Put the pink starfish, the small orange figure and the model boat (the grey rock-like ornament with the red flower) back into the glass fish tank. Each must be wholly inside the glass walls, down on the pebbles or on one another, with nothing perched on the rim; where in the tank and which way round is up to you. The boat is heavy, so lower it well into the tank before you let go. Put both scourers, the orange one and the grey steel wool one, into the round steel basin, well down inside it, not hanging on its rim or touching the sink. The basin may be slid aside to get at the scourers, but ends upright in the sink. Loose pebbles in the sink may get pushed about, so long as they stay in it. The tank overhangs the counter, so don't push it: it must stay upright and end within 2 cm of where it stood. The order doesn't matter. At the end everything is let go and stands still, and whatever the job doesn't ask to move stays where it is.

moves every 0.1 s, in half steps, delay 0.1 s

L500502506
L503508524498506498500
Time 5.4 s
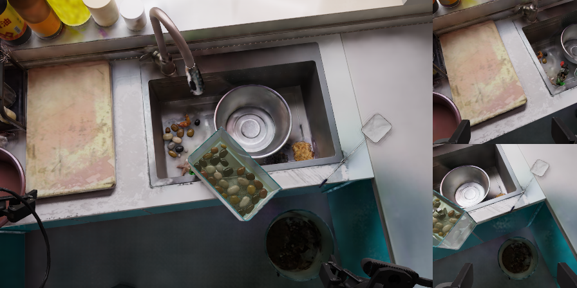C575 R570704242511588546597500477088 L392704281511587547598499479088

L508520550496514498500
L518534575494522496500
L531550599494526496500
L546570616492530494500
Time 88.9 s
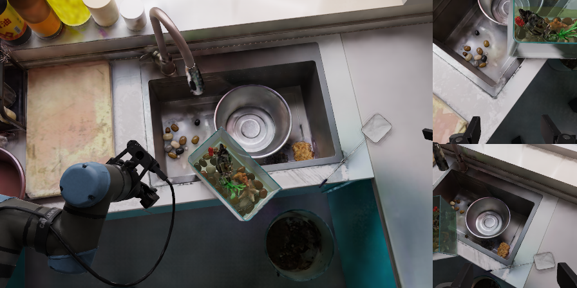C575 R608688316469587539577499564088 L454735288515598516572500431068

R459730600480444465500
R458704588483450471500
R446698577485450471500
R429714575483444469500
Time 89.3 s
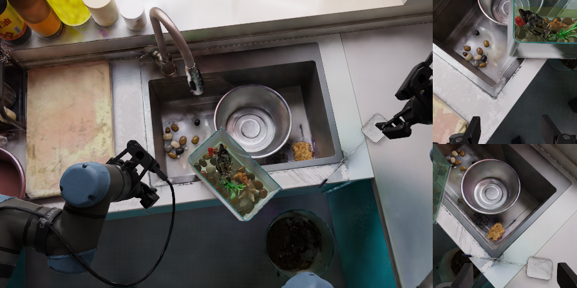C575 R603719330476594524557494582088 L454735288515598516572500431068

R433690565485450473500
R434670547487456475500
R428668539487456475500
R404704543483446469500
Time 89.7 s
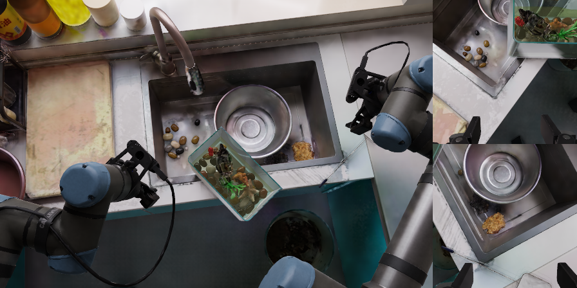C575 R588757342490599507524495597088 L454735288515598516572500431068

R425652526487458477500
R453594512493474486500
R478542503498488494500
R494512500
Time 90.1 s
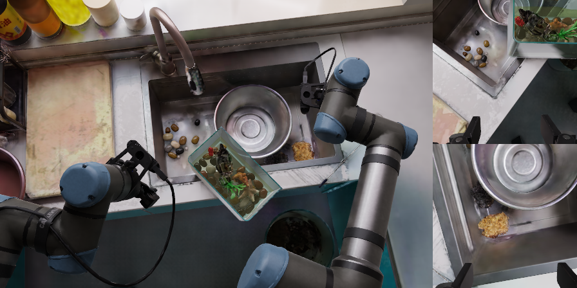C575 R578777345500600501505499600088 L454735288515598516572500431068

hold
hold
hold
R501526514
R498596544500494500500
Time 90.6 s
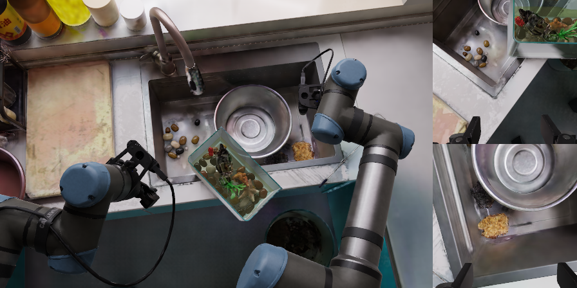C575 R578778345500600501505499600088 L454735288515598516572500431068

R494684578500490500500
R486744589500488500500
R482744575500490500500
R482678545500492500500
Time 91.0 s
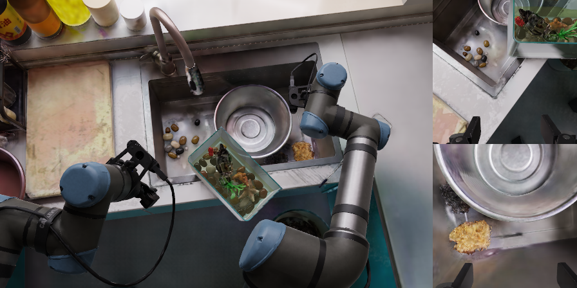C575 R576816359500600501498499600088 L454735288515598516572500431068

R489586519
R496522504
hold
hold
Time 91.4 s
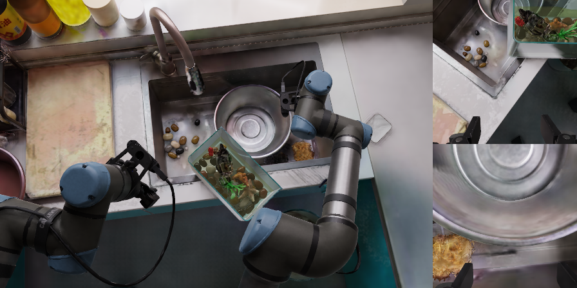C575 R575827362500600501496499600088 L454735288515598516572500431068

hold
R500512500
R500524500
R498534500
R498536498
R496536498
R498536498
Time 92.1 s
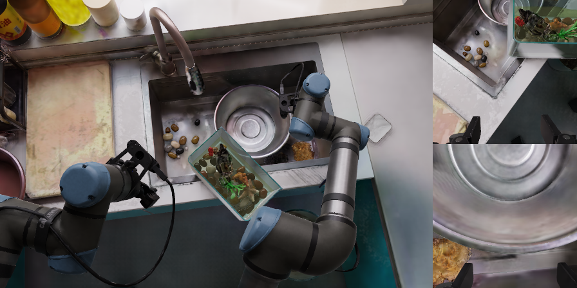C575 R574833362500600501496499600088 L454735288515598516572500431068

R496532498498500500500
R486520497
R476506497
R468500498
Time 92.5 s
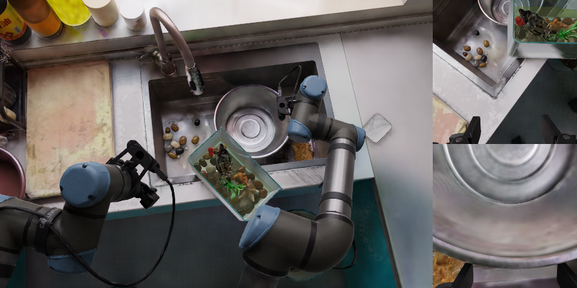C575 R573837361500600500496500600088 L454735288515598516572500431068

R468494500
R466494502
R472496499
R472496501
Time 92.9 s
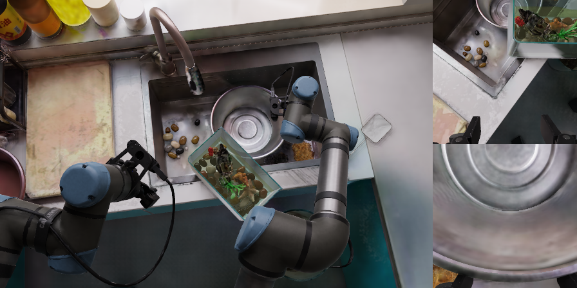C575 R566837361500600500496500600088 L454735288515598516572500431068

R472496499
R468494500
R468494500
R466494500
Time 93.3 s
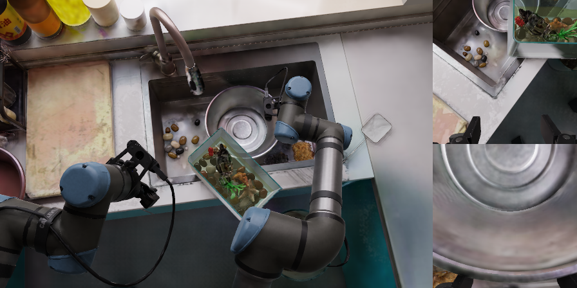C575 R561837361500600500496500600088 L454735288515598516572500431068

R472496501
R472496499
R472496499
R466496500
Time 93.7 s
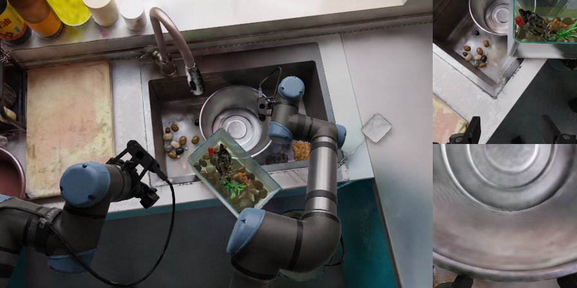C575 R556837361500600500496500600088 L454735288515598516572500431068

R468494500
R470494501
R472494499
R482496501
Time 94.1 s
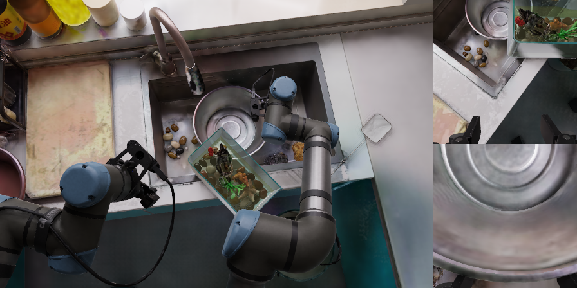C575 R550837360500600500496500600088 L454735288515598516572500431068

R492496500
R504484502
R508472502
R510464502
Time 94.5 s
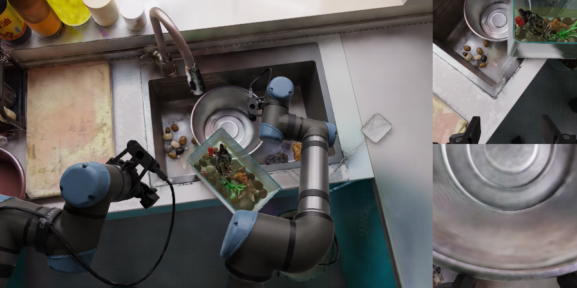C575 R550836360500600500496500600088 L454735288515598516572500431068

R512464501
R510464502
R512462501
R510464502
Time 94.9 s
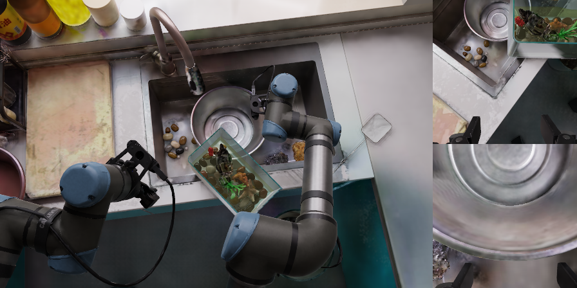C575 R551830360500600500496500600088 L454735288515598516572500431068

R508474502
R504488502
R502494502
R502496502
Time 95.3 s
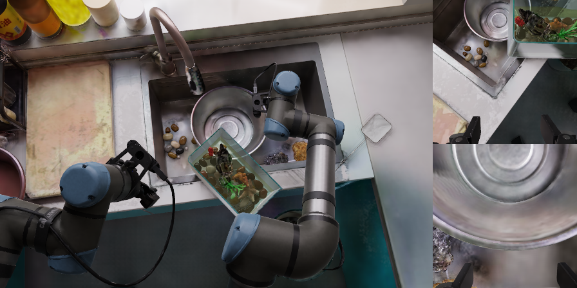C575 R552827361500600500496500600088 L454735288515598516572500431068

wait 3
R502498498500504502500
R502502494500510500500
R503506488498518500500
R505512480498528498500
R507516472496536500500
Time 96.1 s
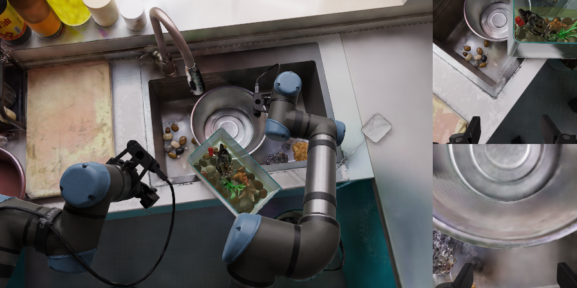C575 R553828359500600499506501600088 L454735288515598516572500431068

R508520464496546498500
R510522459496550498500
R508524456496556496500
R512524451494560496500
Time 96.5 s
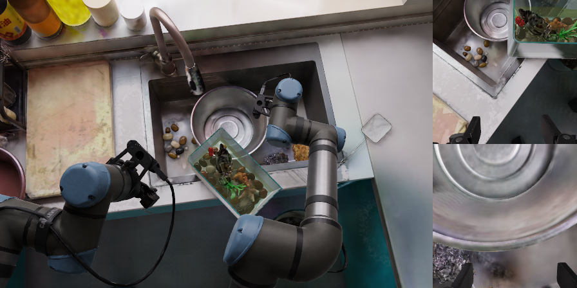C575 R554832352500600496536503593088 L454735288515598516572500431068

R510524447494564496500
R509524445494564496500
R507524444494564494500
R507524444494564494500
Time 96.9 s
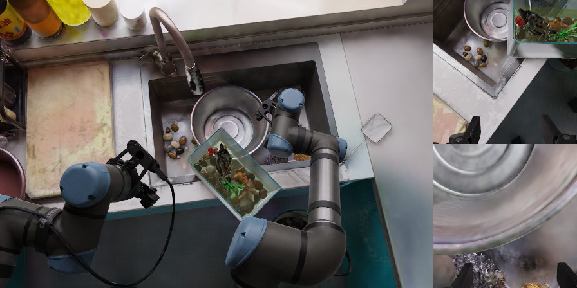C575 R556837342500600492570505572088 L454735288515598516572500431068

R507522444494562492500
R507520446494560492500
R506518448494554492500
R504516452496550492500
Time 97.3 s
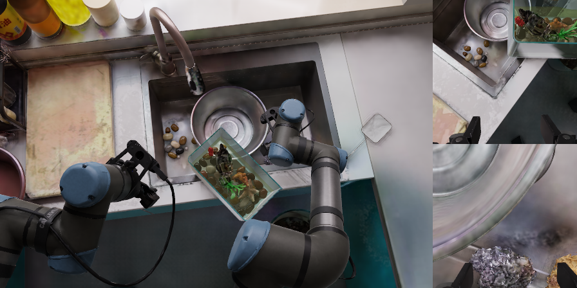C575 R557840333501599488590504544088 L454735288515598516572500431068

R502514458496542494500
R502510466496536494500
R503508474496526496500
R501504484498516498500
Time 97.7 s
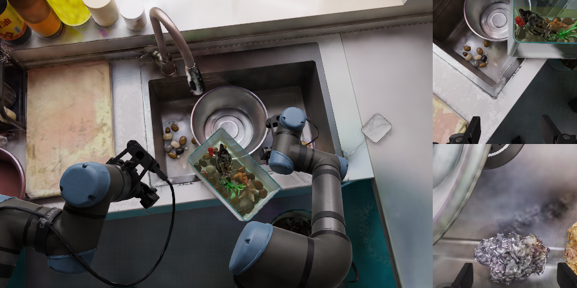C575 R557843326501599485598502520088 L454735288515598516572500431068

R502502494500506498500
hold
hold
hold
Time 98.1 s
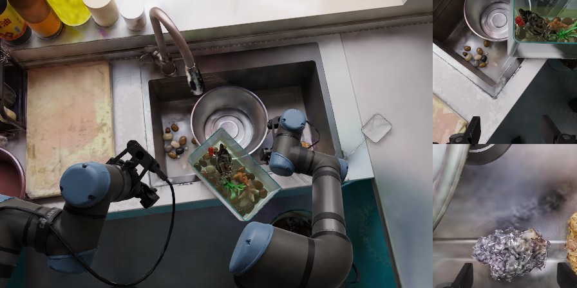C575 R558843325502599484599501515088 L454735288515598516572500431068

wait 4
R498510498
R498518498
R498524498500498502500
R498526496
R498524496
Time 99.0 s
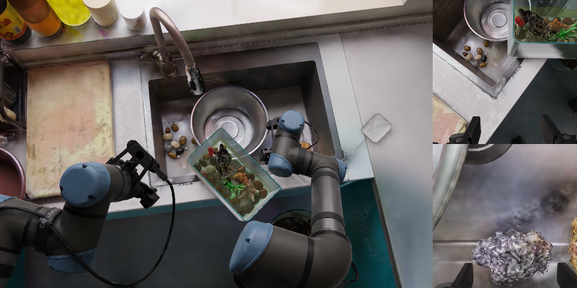C575 R557846325501599485599501516088 L454735288515598516572500431068

R500522496
R500520496
R500518496
R500516498
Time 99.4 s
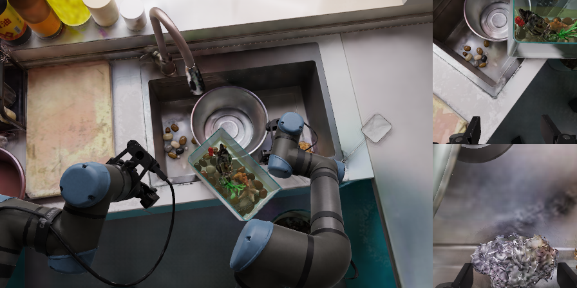C575 R557848325501599485599501516088 L454735288515598516572500431068

R500516496498498502500
R500516498
R500514498
R500512498
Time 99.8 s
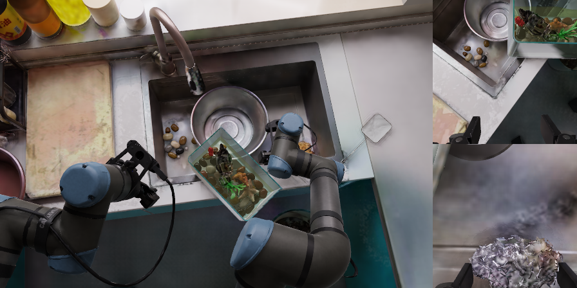C575 R557850324501599484599502517088 L454735288515598516572500431068

R500512498
R498512498
R498512498
R500510498
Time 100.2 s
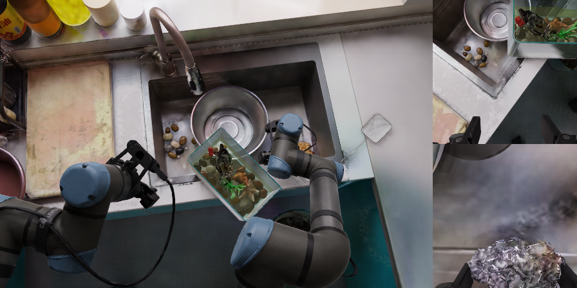C575 R557851324501599484599502517088 L454735288515598516572500431068

R500510498
R500510498
R498510498
R498512498
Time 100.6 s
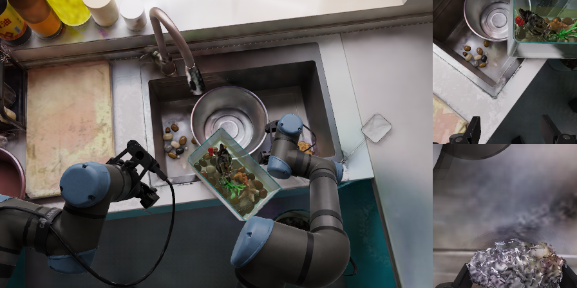C575 R557852324501599485599502517088 L454735288515598516572500431068

R498512498
R498512498
R500510500
R500508500
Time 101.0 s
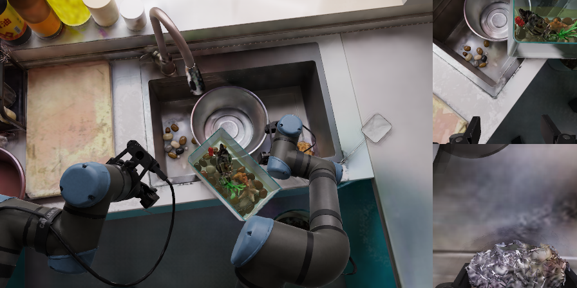C575 R557853324501599484599502517088 L454735288515598516572500431068

R500506500
R500504500
R500504500
hold
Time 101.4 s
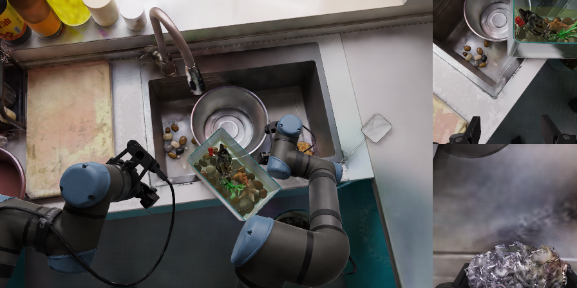C575 R557854324501599484599502517088 L454735288515598516572500431068

hold
R500502500500498500460
R500500500500498500460
R500500500500498500460
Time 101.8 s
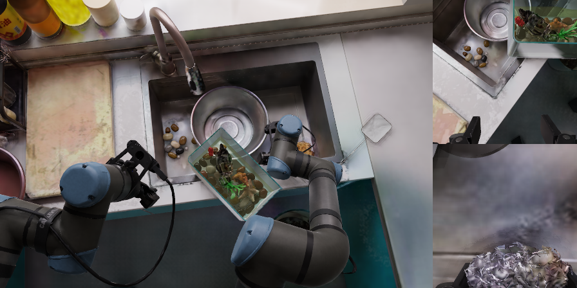C575 R557854324501599484598502517079 L454735288515598516572500431068

R500500498500500500460
R500500498500500500460
R500500500500500500460
hold
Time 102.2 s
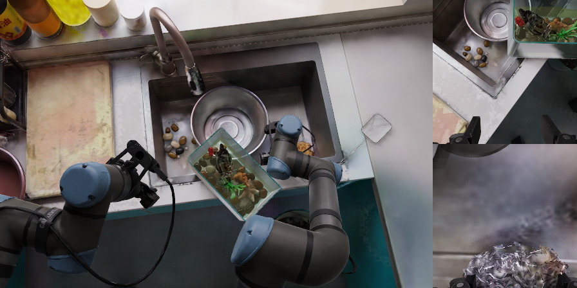C575 R557854324501599484598502518071 L454735288515598516572500431068

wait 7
R505430526506506506490
R515294567519516513490
R515306563519514511490
R512316551518512509490
R503426518508504506490
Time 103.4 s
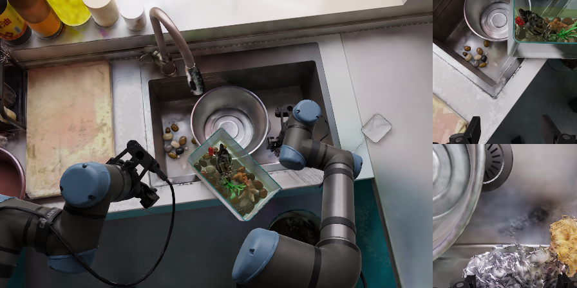C575 R558827333494600493599507511071 L454735288515598516572500431068

R503440514506504504490
hold
hold
hold
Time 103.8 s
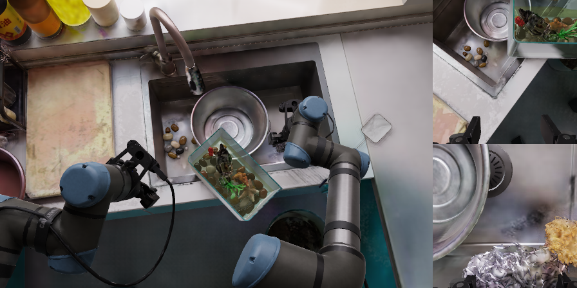C575 R559819335492600496599508510071 L454735288515598516572500431068

hold
R481502521502504504490
R431512569509510514490
R368522626513520525490
R323528652516524533490
R320522639514524533490
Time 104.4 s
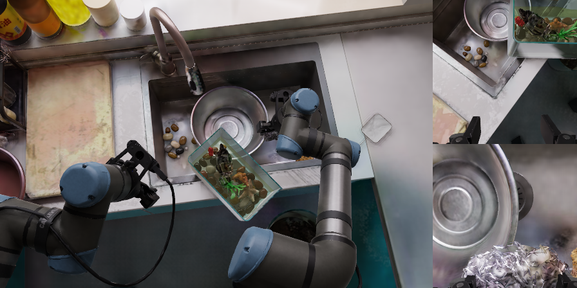C575 R540822353479598504598521501071 L454735288515598516572500431068

R364516590507516526490
R432508541503508512490
R482504509
hold
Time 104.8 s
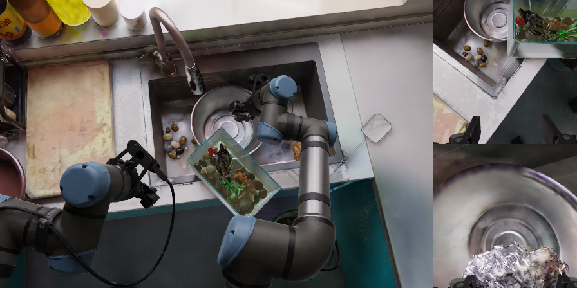C575 R523824364470595509595531495071 L454735288515598516572500431068

hold
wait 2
R486530507500504506490
R453598518497510518490
R423662524491516528490
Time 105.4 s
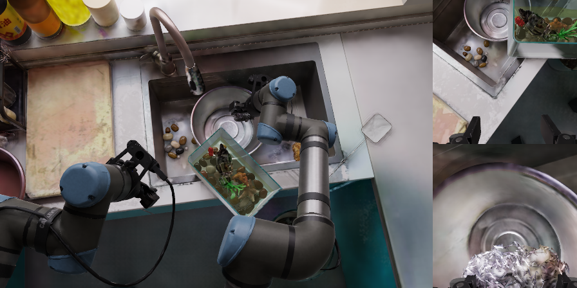C575 R520830365466594510593535492071 L454735288515598516572500431068

R427654515491514526490
R460584506495508514490
R488524501
hold
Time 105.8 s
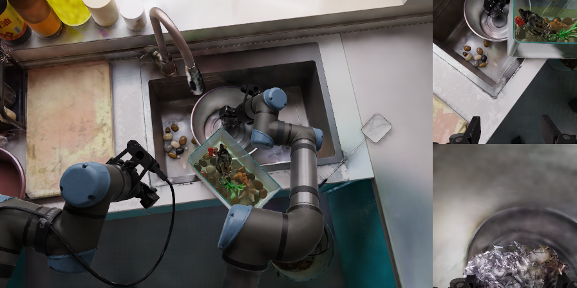C575 R511849367456590509588545485071 L454735288515598516572500431068

R498504498
R498504498
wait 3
R500502500500500500517
R500502500500500500517
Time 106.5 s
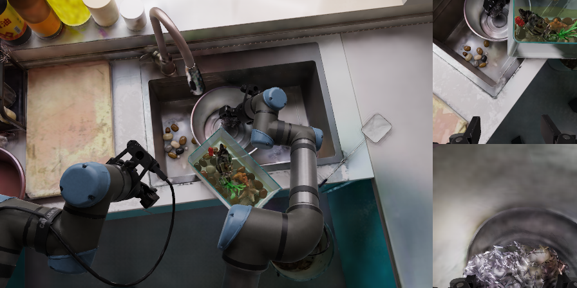C575 R511849367456590509588545485071 L454735288515598516572500431068

R500502500500500500517
R500500500500500500512
hold
hold
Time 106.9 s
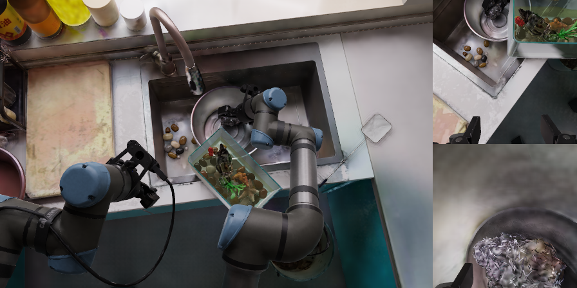C575 R511849367456590509588545485088 L454735288515598516572500431068

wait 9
R510482498500496494500
R537436484497488478500
R570370465494474460500
R597314441489462446500
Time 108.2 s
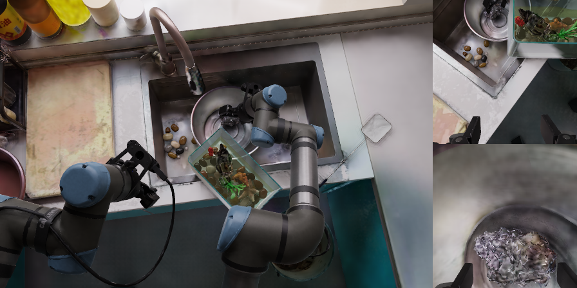C575 R515843366463593506592537489088 L454735288515598516572500431068

R605290427487458443500
R597304423486462449500
R565360441488472465500
R531432471493486484500
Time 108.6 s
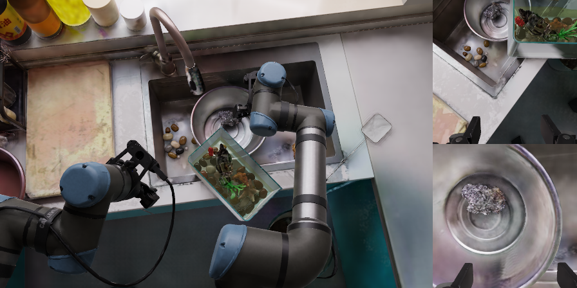C575 R532808353495600493599505510088 L454735288515598516572500431068

R508482494
hold
hold
hold
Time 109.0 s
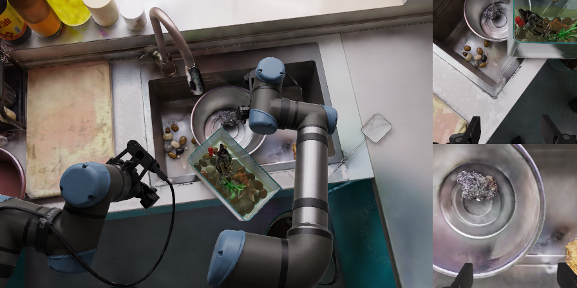C575 R535803351500600491599501514088 L454735288515598516572500431068

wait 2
R522522495498500494500
R577572478493498480500
R648632453486494463500
R697670427478490451500
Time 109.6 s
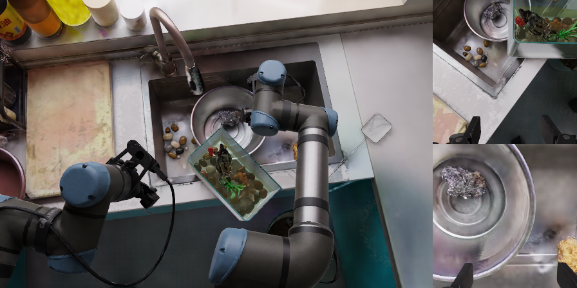C575 R543810349507599489599494515088 L454735288515598516572500431068

R702666410475490447500
R674636410476492453500
R615588433482494467500
R555542467491496484500
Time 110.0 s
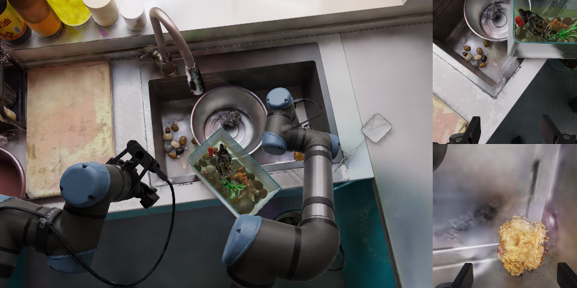C575 R579838333540588475591466524088 L454735288515598516572500431068

R514512489
R500502498
R500500498
hold
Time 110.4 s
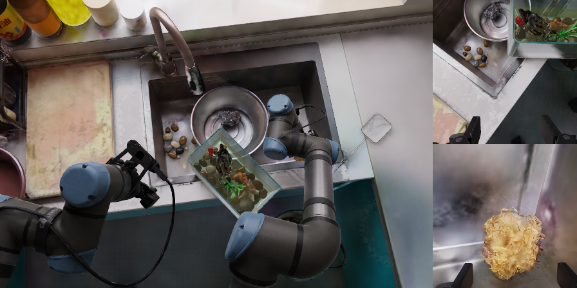C575 R580840332541587475590464525088 L454735288515598516572500431068

hold
R502506500500500500493
R504514498500500500493
R506520496500500500493
R506522496
R506522494
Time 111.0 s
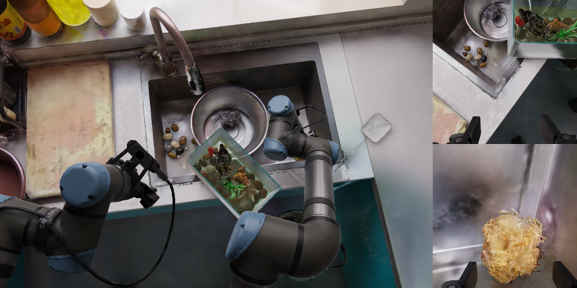C575 R581842332541588475590464525081 L454735288515598516572500431068

R506520496
R504518496
R504516496
R504514496
